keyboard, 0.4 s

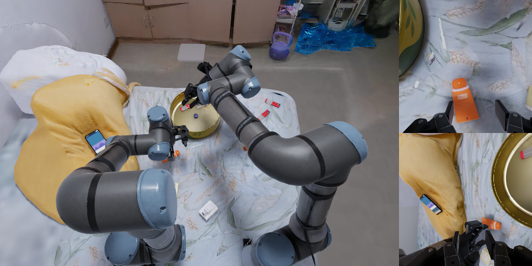R -54 806 666, -68 71 -19, 68 71 18, 44. L -135 1007 531, 7 100 1, 15 0 -99, 65. Camera 1077, 0 84 54, 100 0 0

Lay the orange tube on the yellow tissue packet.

R> s1 L> f1 w1 x1
